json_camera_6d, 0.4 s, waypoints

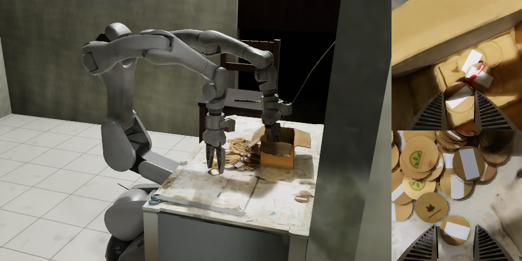R 83 156 1832, 1 94 34, 60 27 -75, 63. L 371 71 2012, 17 96 22, -59 28 -76, 51. Camera 796, 0 -94 -34
{"right": {"position": [0.083, 0.156, 1.832], "rotation": [0.797, -0.219, 0.563, 0.604, 0.267, -0.751], "gripper": 0.063}, "left": {"position": [0.371, 0.071, 2.012], "rotation": [0.790, 0.001, -0.613, -0.589, 0.280, -0.758], "gripper": 0.051}}

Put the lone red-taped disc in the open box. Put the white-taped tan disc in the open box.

{"right": {"position": [0.081, 0.161, 1.835], "rotation": [0.797, -0.217, 0.564, 0.604, 0.272, -0.749], "gripper": 0.063}, "left": {"position": [0.372, 0.071, 2.012], "rotation": [0.790, 0.001, -0.613, -0.588, 0.281, -0.758], "gripper": 0.048}}
